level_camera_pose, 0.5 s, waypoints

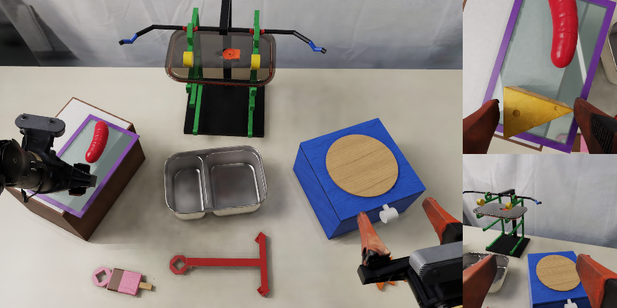R 232 521 207, -19 17 97, 98 -3 20, 89. L -302 663 335, 4 93 36, 99 2 -14, 79. Camera 849, 0 86 50, 100 0 0
R558630302481517597598497520089 L424666334504593536599502486079

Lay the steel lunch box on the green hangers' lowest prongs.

R558630302481517597598497520090 L428653332503592538599503486060
